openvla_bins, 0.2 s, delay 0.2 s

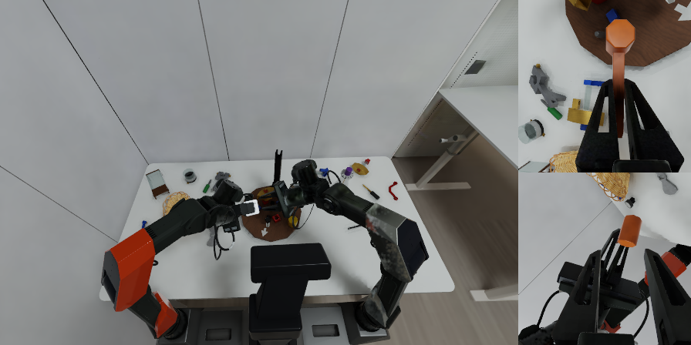R 16 100 728, -84 22 49, 34 93 15, 33. L -66 129 739, 31 10 95, 22 96 -17, 7. Camera 831, -2 -62 -79

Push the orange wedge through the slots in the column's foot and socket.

127 130 126 102 128 137 92 128 128 128 128 128 128 0
